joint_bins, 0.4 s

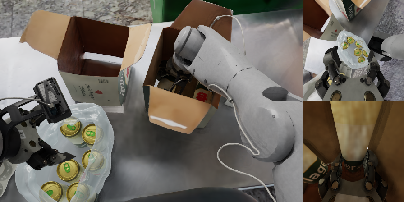R joints 17 -91 -69 -42 -74 -30 -40, 581 -104 24, 12 20 -97, 47 85 23, 63. L joints 85 40 -106 -123 -30 -31 -39, 345 169 332, 23 -49 -84, -92 -39 -3, 86. Camera 180 7 912, 35 -4 -94, -12 -99 0

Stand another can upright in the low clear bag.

126 127 127 133 126 128 124 159 128 128 128 128 128 128 128 181
